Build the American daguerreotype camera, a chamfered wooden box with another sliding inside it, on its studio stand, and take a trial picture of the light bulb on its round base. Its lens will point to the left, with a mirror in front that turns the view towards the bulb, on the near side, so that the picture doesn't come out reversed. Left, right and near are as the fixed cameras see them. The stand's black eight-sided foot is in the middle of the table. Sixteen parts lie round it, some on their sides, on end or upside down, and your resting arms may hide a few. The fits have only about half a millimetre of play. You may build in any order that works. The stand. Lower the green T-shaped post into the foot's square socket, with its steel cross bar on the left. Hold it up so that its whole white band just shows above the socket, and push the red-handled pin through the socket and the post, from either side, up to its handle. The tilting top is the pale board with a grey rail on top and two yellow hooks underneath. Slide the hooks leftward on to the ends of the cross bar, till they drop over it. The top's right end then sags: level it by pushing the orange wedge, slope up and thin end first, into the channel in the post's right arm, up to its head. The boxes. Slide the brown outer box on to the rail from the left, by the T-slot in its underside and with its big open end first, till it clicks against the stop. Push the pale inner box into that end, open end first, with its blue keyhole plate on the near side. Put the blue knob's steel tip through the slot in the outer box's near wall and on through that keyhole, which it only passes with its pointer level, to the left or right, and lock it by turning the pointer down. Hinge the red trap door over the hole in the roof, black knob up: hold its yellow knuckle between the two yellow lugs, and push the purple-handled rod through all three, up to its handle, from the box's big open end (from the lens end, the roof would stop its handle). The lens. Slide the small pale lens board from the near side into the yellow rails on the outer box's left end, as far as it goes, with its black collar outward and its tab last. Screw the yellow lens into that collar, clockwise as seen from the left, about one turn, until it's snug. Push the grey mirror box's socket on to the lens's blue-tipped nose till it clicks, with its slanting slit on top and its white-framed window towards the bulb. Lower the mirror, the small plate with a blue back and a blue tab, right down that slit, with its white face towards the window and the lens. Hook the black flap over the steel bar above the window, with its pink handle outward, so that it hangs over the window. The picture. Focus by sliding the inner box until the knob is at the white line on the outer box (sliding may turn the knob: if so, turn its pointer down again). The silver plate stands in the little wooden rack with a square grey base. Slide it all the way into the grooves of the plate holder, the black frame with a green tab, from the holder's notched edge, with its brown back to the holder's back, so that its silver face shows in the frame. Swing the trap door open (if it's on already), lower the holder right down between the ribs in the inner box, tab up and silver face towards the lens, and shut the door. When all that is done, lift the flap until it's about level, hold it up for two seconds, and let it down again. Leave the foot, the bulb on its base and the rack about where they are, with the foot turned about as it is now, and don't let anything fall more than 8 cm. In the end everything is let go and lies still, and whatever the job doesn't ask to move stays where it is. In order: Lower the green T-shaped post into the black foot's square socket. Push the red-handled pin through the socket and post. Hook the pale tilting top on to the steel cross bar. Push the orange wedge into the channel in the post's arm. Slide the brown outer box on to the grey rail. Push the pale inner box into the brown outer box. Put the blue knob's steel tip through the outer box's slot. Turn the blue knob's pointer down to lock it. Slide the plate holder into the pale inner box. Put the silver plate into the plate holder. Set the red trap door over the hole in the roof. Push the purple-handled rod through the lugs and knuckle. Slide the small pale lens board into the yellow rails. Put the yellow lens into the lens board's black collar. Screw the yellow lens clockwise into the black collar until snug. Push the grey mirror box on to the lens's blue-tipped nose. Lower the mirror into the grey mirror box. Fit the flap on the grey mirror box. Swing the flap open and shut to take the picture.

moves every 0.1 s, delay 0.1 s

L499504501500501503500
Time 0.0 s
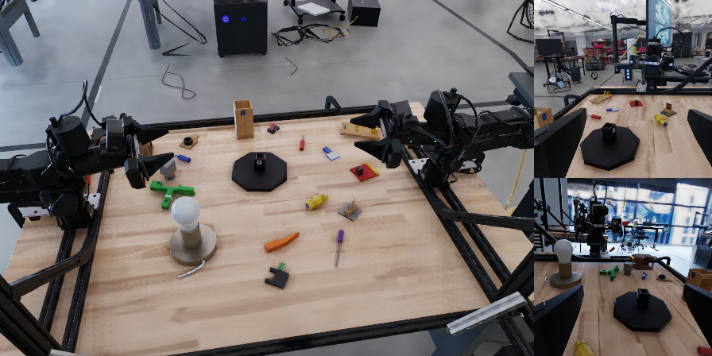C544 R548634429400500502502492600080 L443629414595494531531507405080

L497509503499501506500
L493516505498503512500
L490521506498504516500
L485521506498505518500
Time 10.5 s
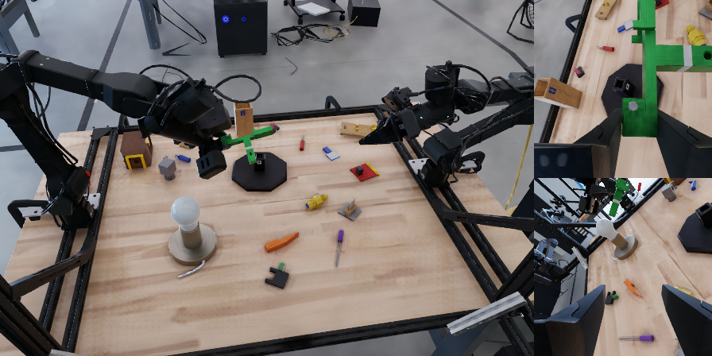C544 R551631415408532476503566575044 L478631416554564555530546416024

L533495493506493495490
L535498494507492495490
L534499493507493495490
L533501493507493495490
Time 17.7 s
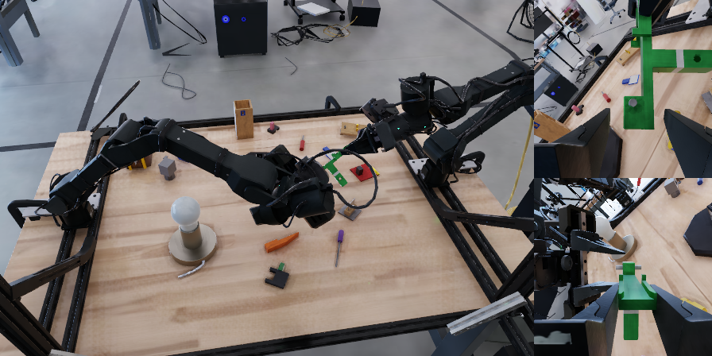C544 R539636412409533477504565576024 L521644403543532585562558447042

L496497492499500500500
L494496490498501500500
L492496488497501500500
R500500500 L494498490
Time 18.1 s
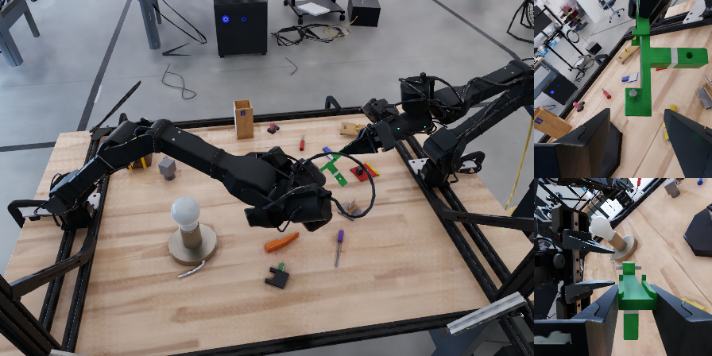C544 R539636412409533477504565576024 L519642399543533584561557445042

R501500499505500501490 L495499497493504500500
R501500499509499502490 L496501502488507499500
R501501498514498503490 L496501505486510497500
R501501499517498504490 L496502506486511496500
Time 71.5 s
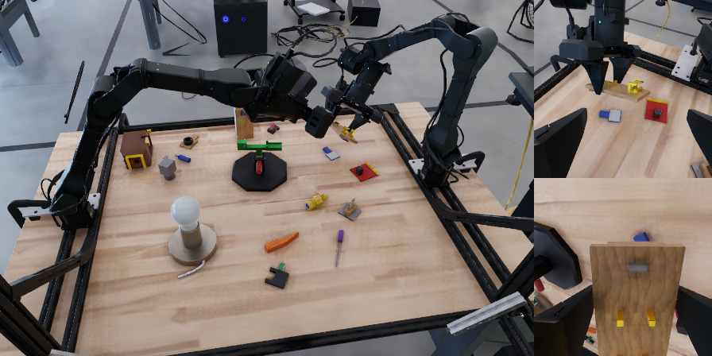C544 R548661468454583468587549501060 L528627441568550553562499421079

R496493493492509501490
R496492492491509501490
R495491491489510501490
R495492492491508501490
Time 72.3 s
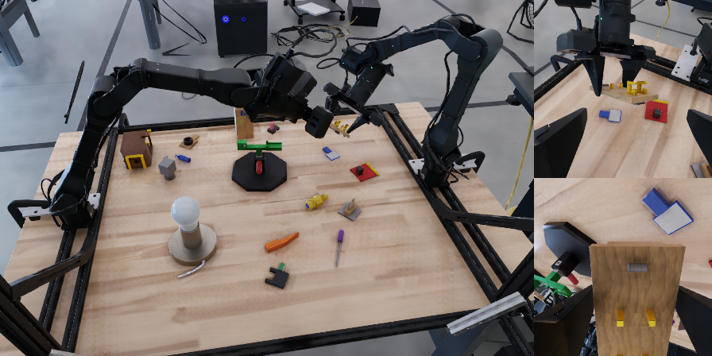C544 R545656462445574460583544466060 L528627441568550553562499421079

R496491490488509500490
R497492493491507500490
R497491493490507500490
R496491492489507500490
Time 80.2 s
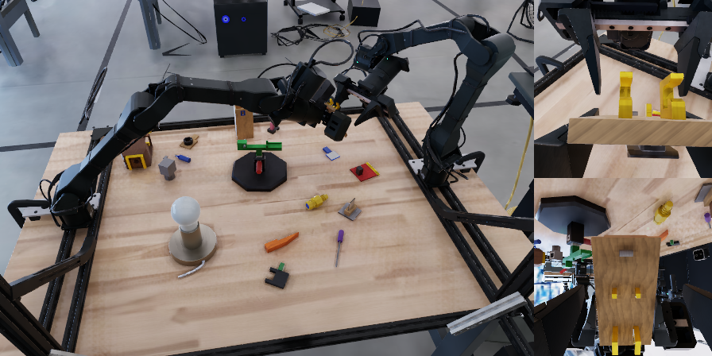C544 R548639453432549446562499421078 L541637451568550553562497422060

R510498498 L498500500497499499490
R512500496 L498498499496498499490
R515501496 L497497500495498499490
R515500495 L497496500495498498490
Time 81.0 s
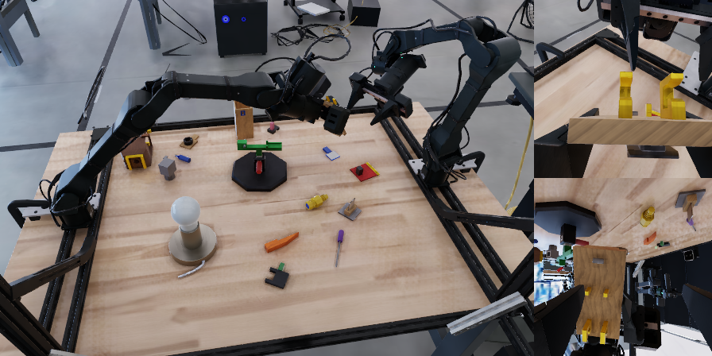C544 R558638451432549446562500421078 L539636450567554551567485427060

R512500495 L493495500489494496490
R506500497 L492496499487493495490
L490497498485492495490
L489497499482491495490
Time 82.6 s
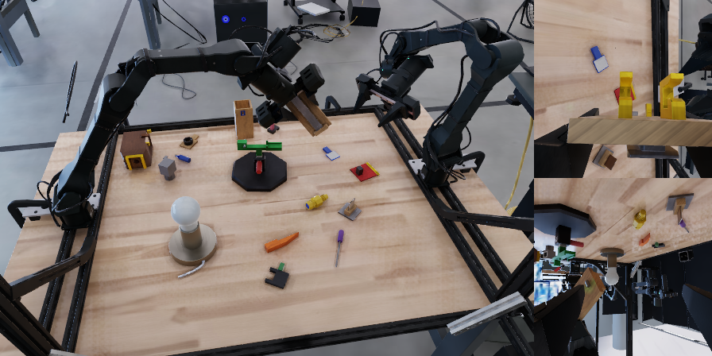C544 R561638450432549446562501422078 L522632448566571527571430509060

L490503499483492494490
L490504498482492495490
L490503498482491495490
L490503498482491494490
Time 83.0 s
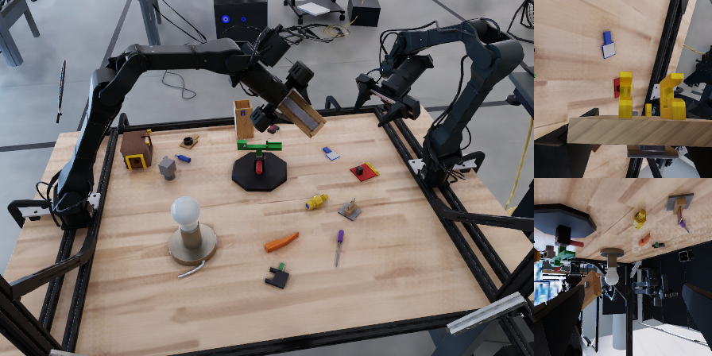C544 R561638450432549446562501422078 L519633448568571520565430531060

L490504499483491494490
L490505499483492494490
L489505498482491495490
L489506498482491495490
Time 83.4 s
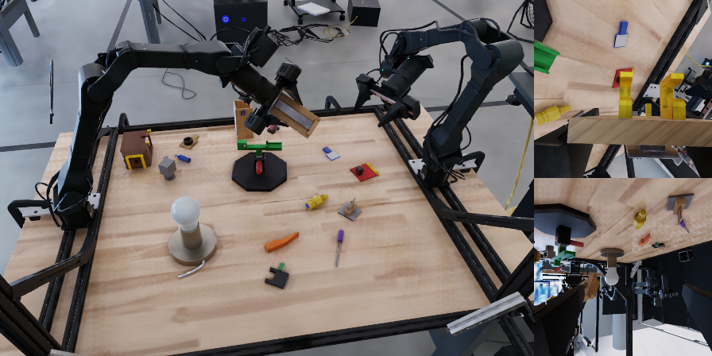C544 R561638450432549446562501422078 L515634447571569512553435555060

L490505499482491494490
L491505498483492494490
L490506498482492494490
L490507499483491494490
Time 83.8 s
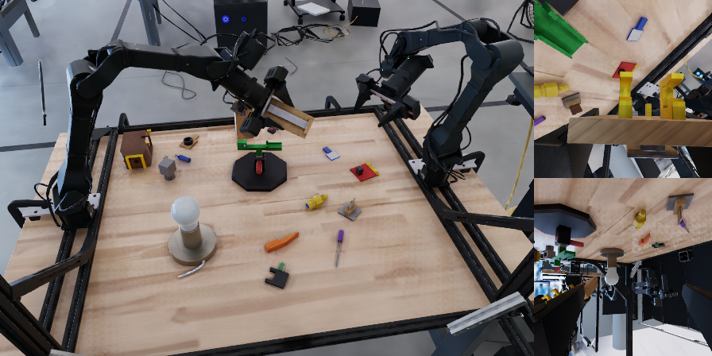C544 R561638450432549446562501422078 L511636447575566506540447575060

L490508498483491495490
L489508499482491495490
L489508498482491494490
L490509499483491494490
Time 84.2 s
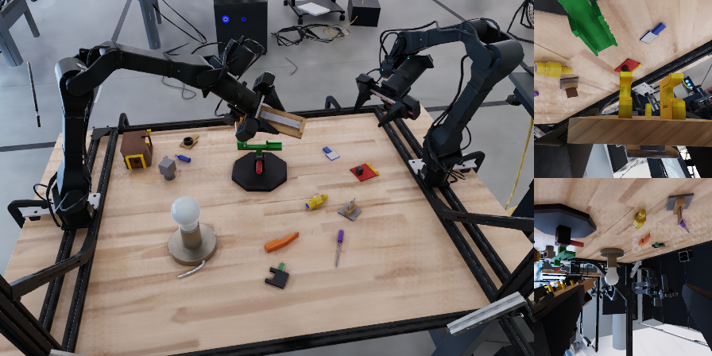C544 R561638450432549446562501422078 L506639446580561501525465590060

L490510499483492495490
L494506499489495497490
L494507499490496497490
L494507499490495496490
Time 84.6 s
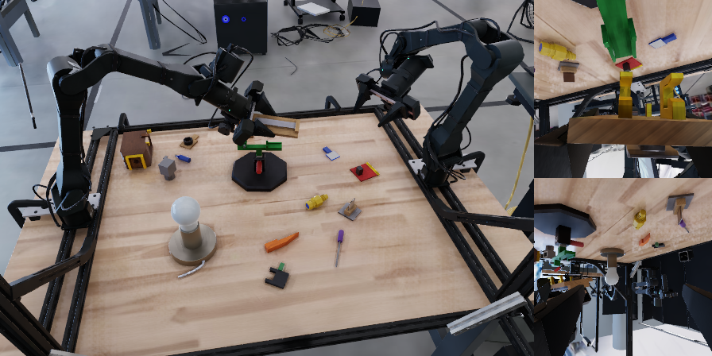C544 R561638450432549446562501422078 L503642446584555499513482597060

L493508499489494497490
L494508500491495498490
L496507500493497498490
L497507500494498498490
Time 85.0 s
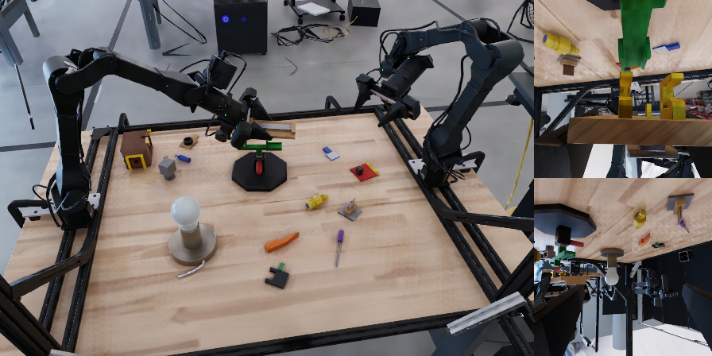C544 R561638450432549446562501422078 L501645446586551498505494600060

L497508500495498498490
L497507499496498499490
L497507500497498499490
L498505500
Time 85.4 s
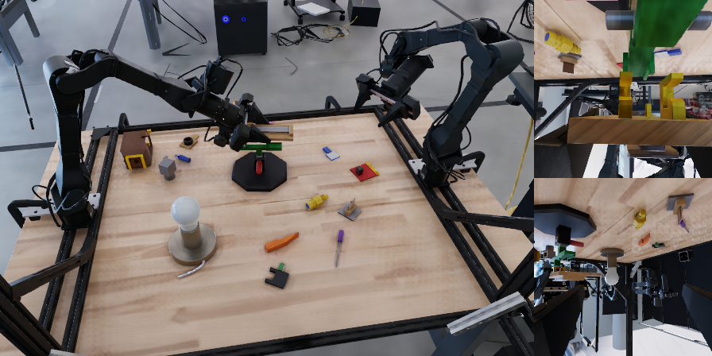C544 R561638450432549446562501422078 L499647445587550498502500600060

L499505500
L498506500
L498506500
L498506500
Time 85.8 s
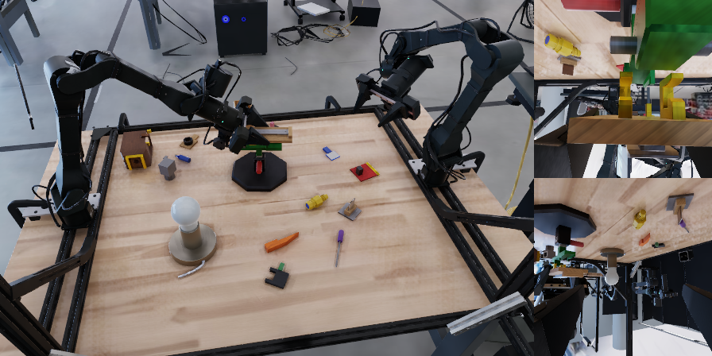C544 R561638450432549446562501422078 L499649446587549498502500600060

L499505500
L499506500
L500505499
L499505499
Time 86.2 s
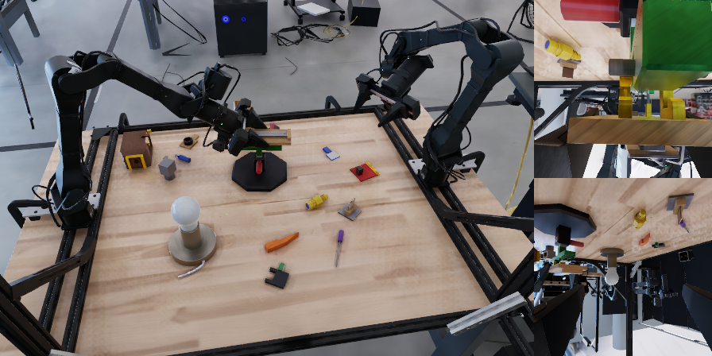C544 R561638450432549446562501422078 L499650446587549498501501600060

L499505499
L498506500
L499504500
hold
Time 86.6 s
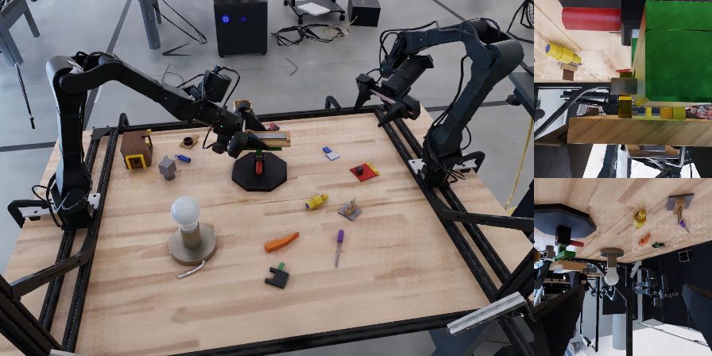C544 R561638450432549446562501422078 L498652446587549499501501600060

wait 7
L500499500
L500498500
L501497500501499499490
L500496501
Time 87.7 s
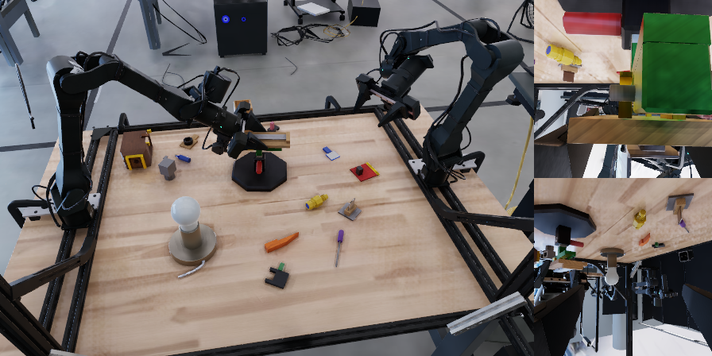C544 R561638450432549446562501422078 L498652445587549498501501600060

L500498500
hold
L499500500
L497500501
L496499502
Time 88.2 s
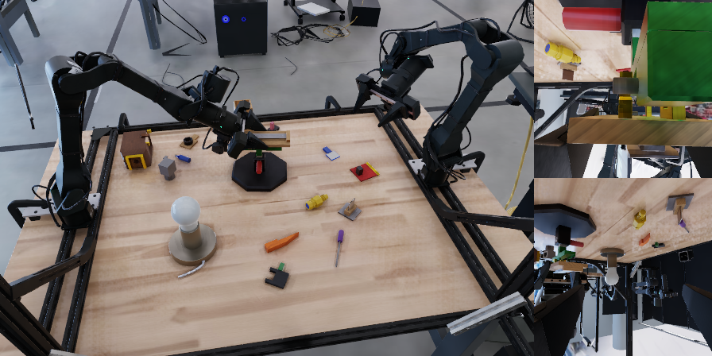C544 R561638450432549446562501422078 L498652445587549499501500600060

L495500501
L497500501
L498500500
L499498500
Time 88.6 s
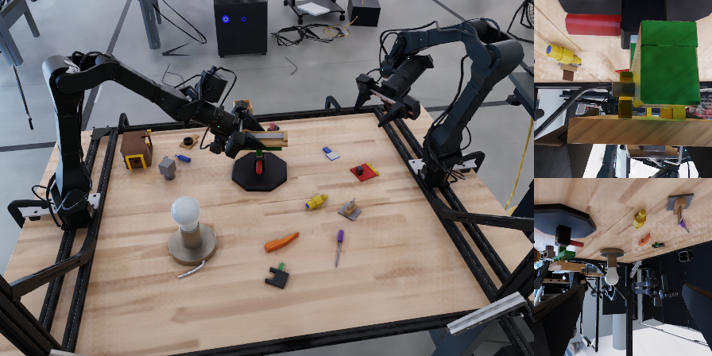C544 R561638450432549446562501422078 L496652446587549499501500600060

hold
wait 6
L498500501
L497501500
L496501499
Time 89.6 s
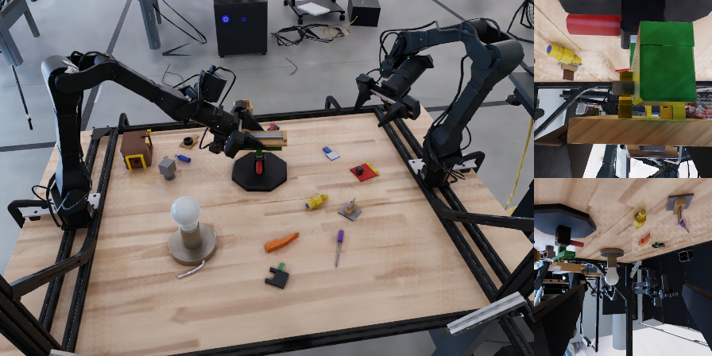C544 R561638450432549446562501422078 L496651446587549499501500600060

L495501500
L495500500
L496500500500499500490
L497500500
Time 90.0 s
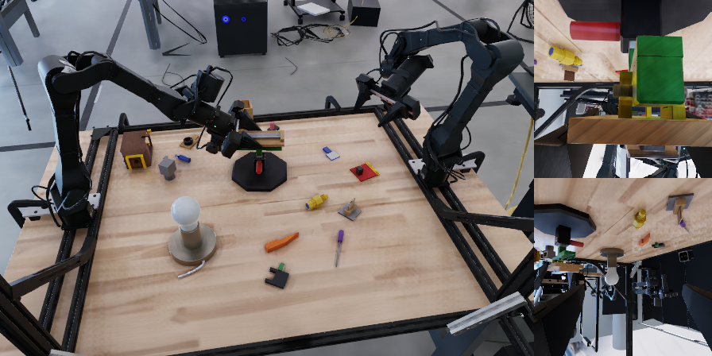C544 R561638450432549446562501422078 L494651446587548500500500600060

L499500500
L500502500500500501490
L500505500500500503490
L501506501500500506490
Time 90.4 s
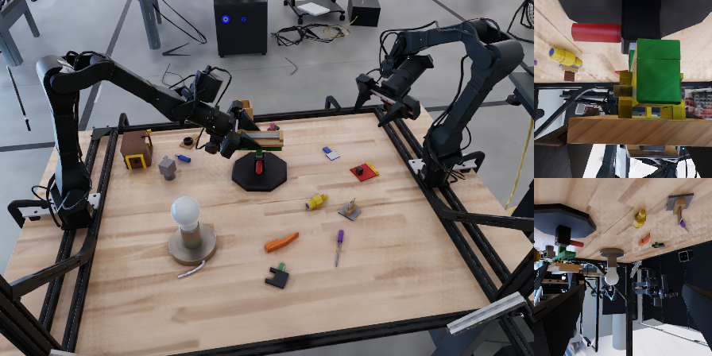C544 R561638450432549446562501422078 L493652446587549500500500600060

L502506501500499509490
L502504500500499509490
L501503500500500507490
L501501500500500503490
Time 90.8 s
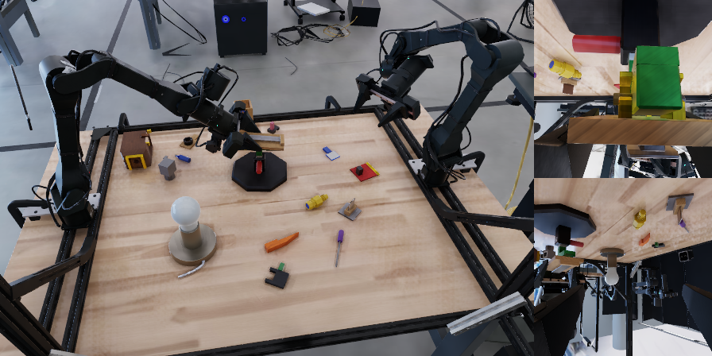C544 R561638450432549446562501422078 L494654446581559500500500600060

L501501500
hold
hold
hold
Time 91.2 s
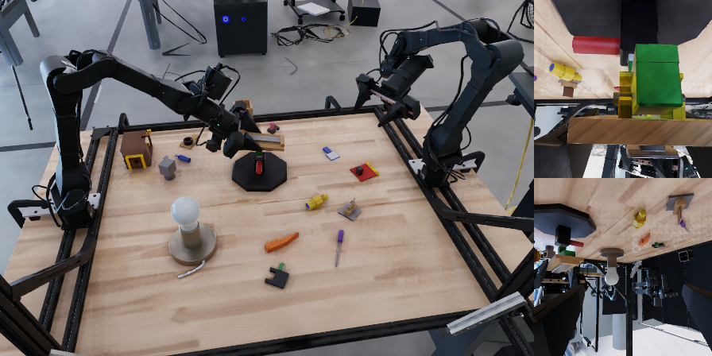C544 R561638450432549446562501422078 L494654446580559500500500600060

hold
R498501498502499501500 L500501500500500501520
R496503494504496503500 L499500500500500500520
R493504491507493504500 L499499500500500500518
R492505489509492505500 L498500500
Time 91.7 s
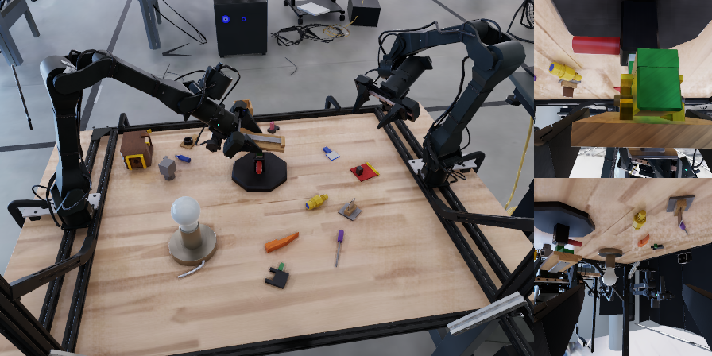C544 R559639448433550445566506425078 L494654446581559501500500600078

R492505490509492506500 L498499500
R493505491508493506500 L494497500
R493504490507493505500 L491494499
R493504491507493505500 L490495499
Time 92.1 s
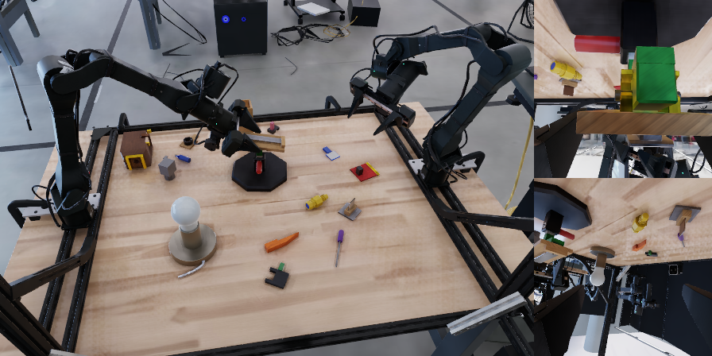C544 R557640444434551445571519432078 L492652446580559501499500600079

R495503493506495504500 L492496499
R497502496504497502500 L493497499
R498502498 L493497500
R499501499501499501500 L493497500
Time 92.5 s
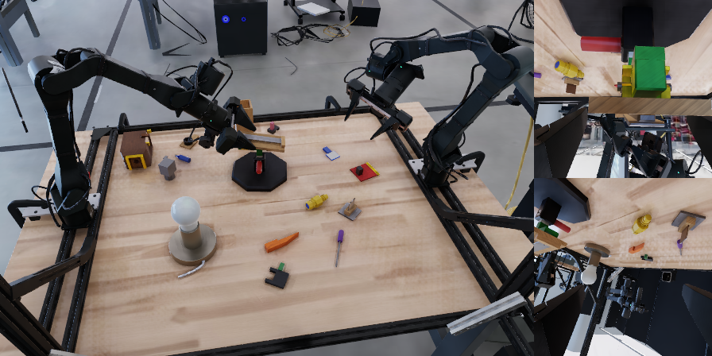C544 R555641442436552444575527439078 L489650446580559501499500600079

R499501499 L494497500
R499501498 L495497500
R499501499501499501500 L495496500
R500501499 L495498499
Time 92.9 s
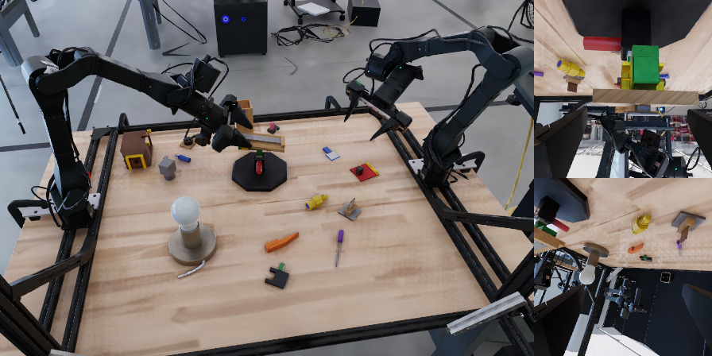C544 R555642441436552444575528440078 L487649446580559501499500600079

R500501499 L496498500
R499501498501499500500 L496499499
R499501498 L495498499
L496498500
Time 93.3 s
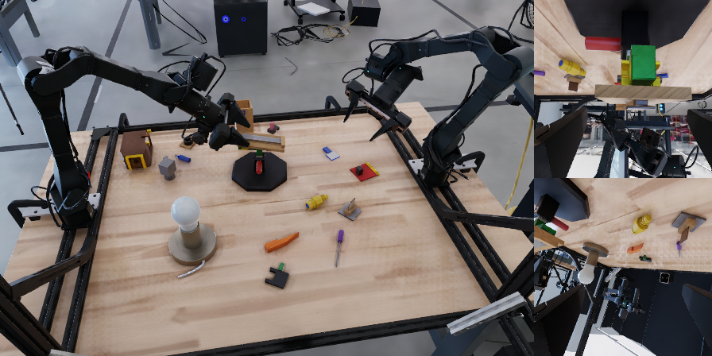C544 R554642441436552444575529441078 L486648446581559501499500600079

L497498500
L496498500
L496498499
L496499499
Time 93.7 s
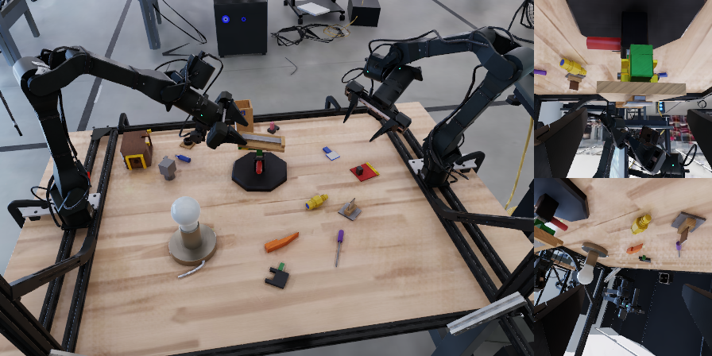C544 R554642441436552444575529441078 L484646446581559501499500600079

L496498500
L496498500
L498499499
hold
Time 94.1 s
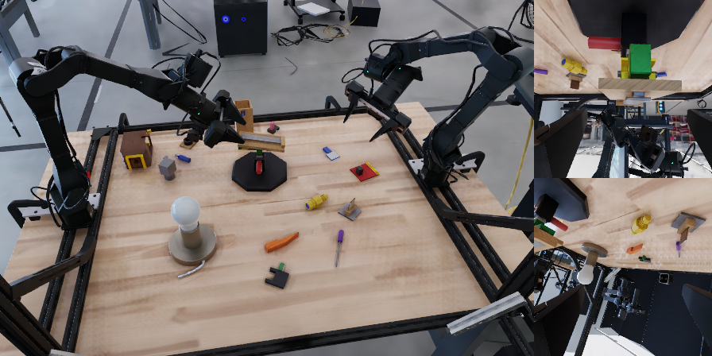C544 R554642441436552444575529441078 L483645446581559501499500600079

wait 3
R499501500502498501500
R497506499506494502500
R493512497512487503500
R488517496518481504500
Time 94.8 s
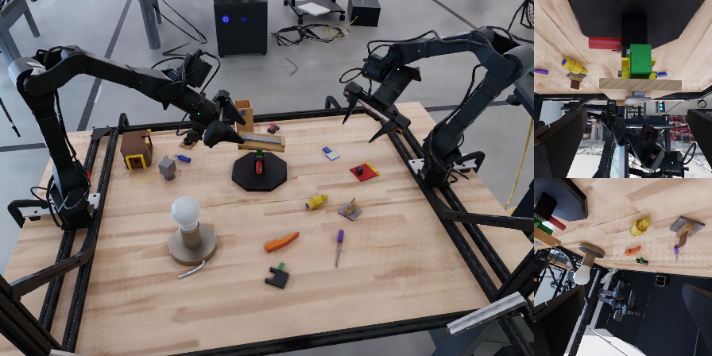C544 R554644440438554443578533447078 L483646446581559500499500600079

R484521495524476507500
R479524493528472509500
R473526490531468512500
R467527487532465514500
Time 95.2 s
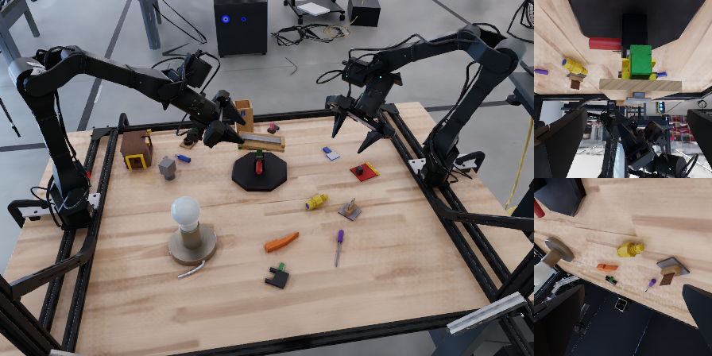C544 R546654437454570445584554499078 L483646446580559500499500600079

R462526482533463517500
R458524476534462519500
R456521469533462521500
R455517461532462523500
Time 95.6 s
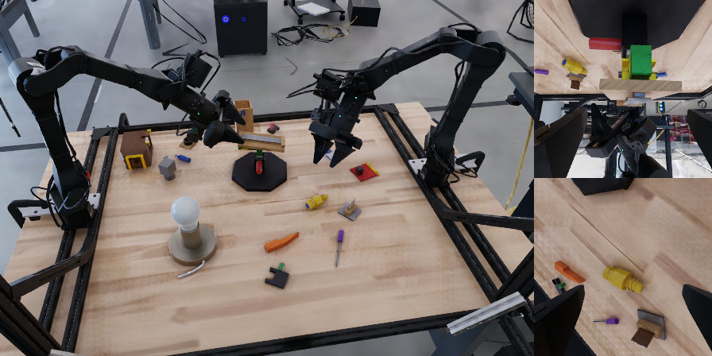C544 R530665428461582458551558564078 L483646446580559500499500600079

R457513454530463524500
R461509447528465524500
R466504443525469524500
R472501443521472523500
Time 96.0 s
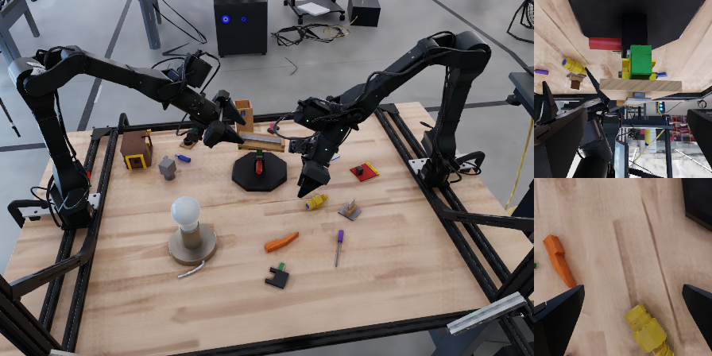C544 R516669411453582467500537593078 L483646446580559500499500600079

R480499444518476522500
R486498449514480519500
R491498456511484516500
R495497468508489511500
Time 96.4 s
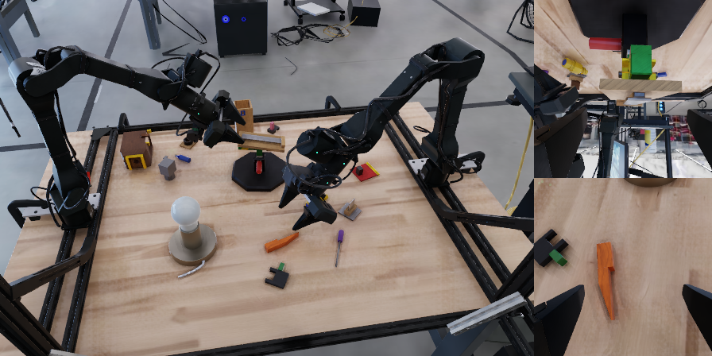C544 R509670390441574468462510592078 L483646446580559500499500600079

R498498481505494507500
R499499493502498503500
hold
hold
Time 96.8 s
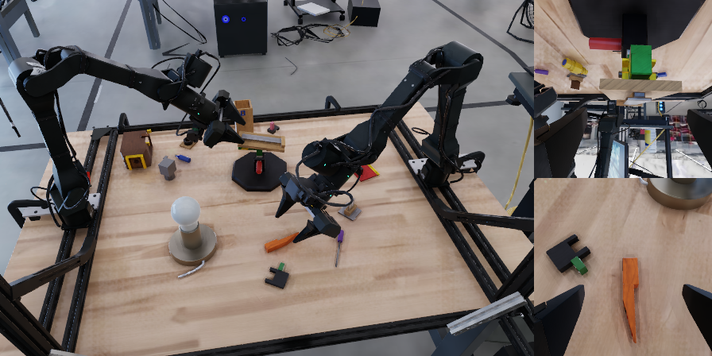C544 R508669383438571467454501589078 L483646446580559500499500600079

hold
hold
R497502498500500500460
R495505497500500500460
R493507496500500500471
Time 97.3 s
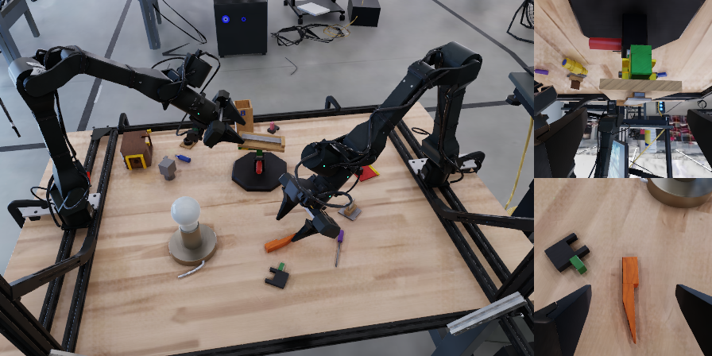C544 R507670383438571467454501589057 L483646446580559500499500600079

R493508496500499500490
R492507496
R493507496
R494506497
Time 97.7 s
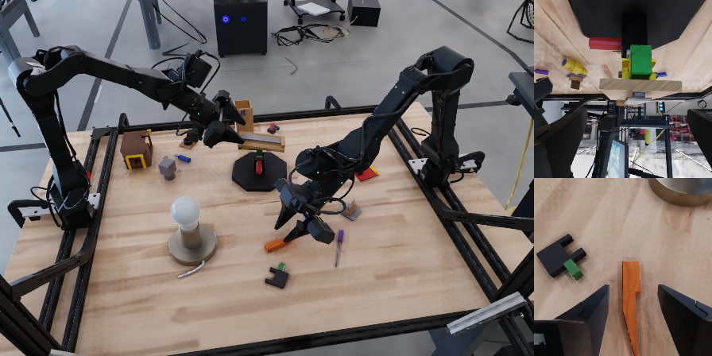C544 R504674382438571467454501589038 L483646446580559500499500600079

R494505497
R494504497
R495504497
R496503497
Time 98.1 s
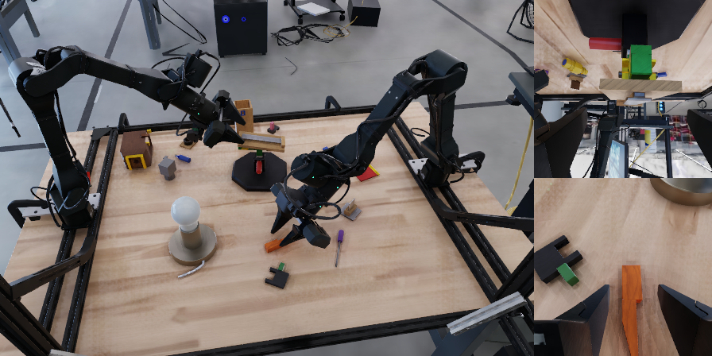C544 R503676381438571467454501589038 L483646446580559500499500600079

R496503498
R496503499
R496503498
R496503498
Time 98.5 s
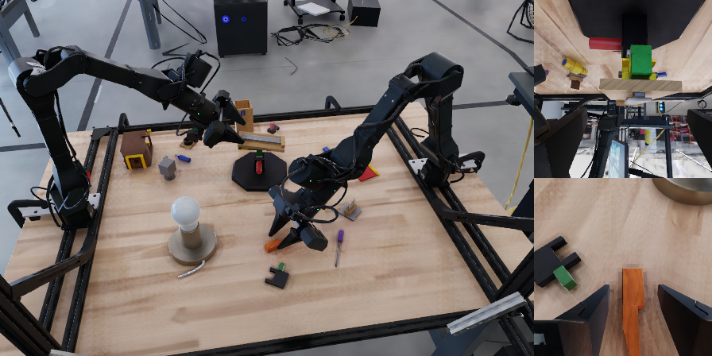C544 R501678380438572467454501589038 L483646446580559500499500600079

R496503498
R497503498
R496502498
R496502498
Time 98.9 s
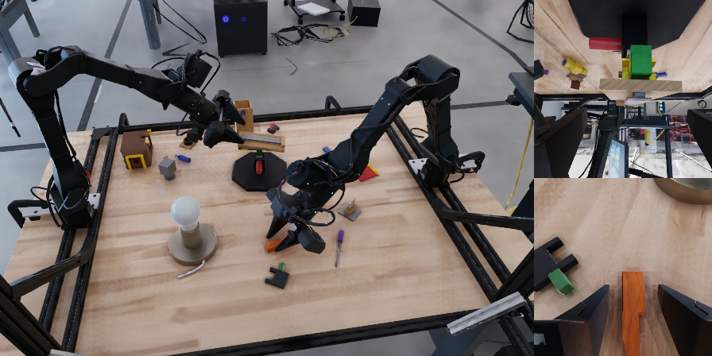C544 R500679379438572467454501589038 L483646446580559500499500600079

R496503498
R497503499
R497501499500501500462
R498501499500500500462
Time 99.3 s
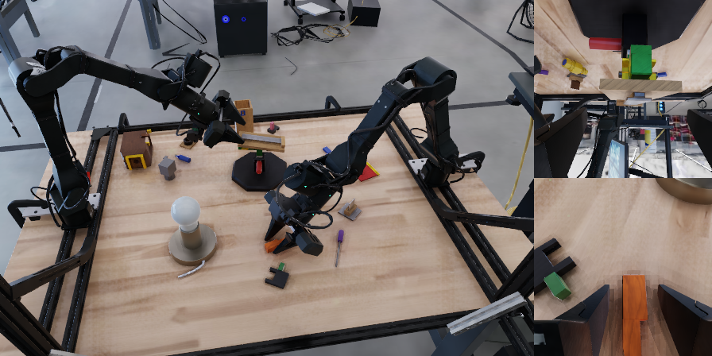C544 R499680379438572467454501589025 L483646446580559500499500600079

R499500499500500500475
R500501499500500500484
R500500499500500500484
R499500500500500500484
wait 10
R500494500
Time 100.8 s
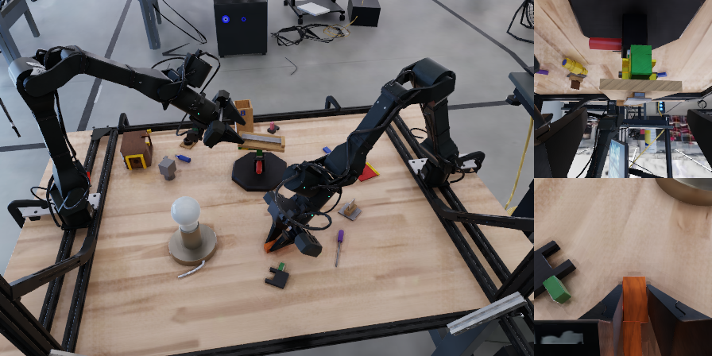C544 R498680379438571467454501589017 L483646446580559500499500600079

R500490501
R501486501499501500490
R501484502499502500490
R501484501499503499490
